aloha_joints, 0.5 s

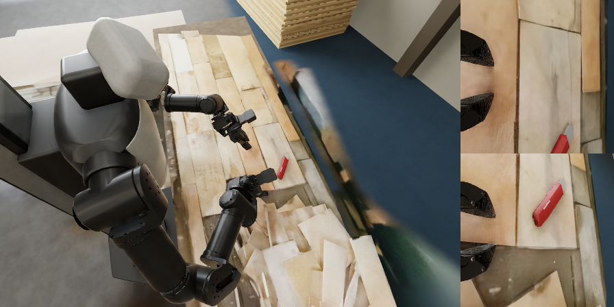R joints -18 -38 49 -105 -82 20 -49, 452 -116 14, 60 14 -79, -5 -98 -20, 41. L joints -18 24 -30 -97 65 56 46, 487 130 11, 54 -7 -84, -14 -99 0, 40. Camera 145 -460 970, 20 50 -84, 93 -37 0
[-0.310, 0.421, -0.516, -1.697, 1.136, 0.977, 0.796, 0.44, -0.307, -0.671, 0.864, -1.828, -1.430, 0.348, -0.860, 0.44]

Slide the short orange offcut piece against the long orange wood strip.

[-0.309, 0.424, -0.504, -1.719, 1.166, 1.005, 0.825, 0.43, -0.302, -0.710, 0.844, -1.881, -1.466, 0.363, -0.878, 0.43]
